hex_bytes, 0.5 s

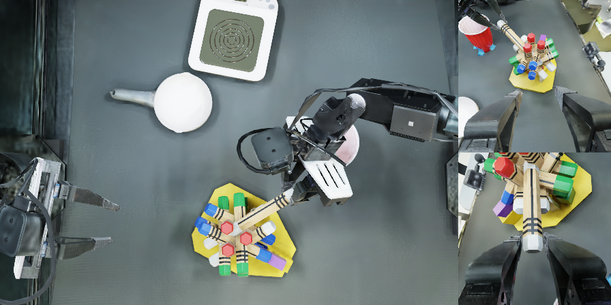R 61 714 -19, -39 71 -58, -34 48 81, 22. L -205 605 -59, 83 53 -16, -19 0 -98, 35. Camera 863, -5 100 7, 100 6 0

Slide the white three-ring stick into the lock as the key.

8017F281B80F7EC80CFFF8008008008008008006BF
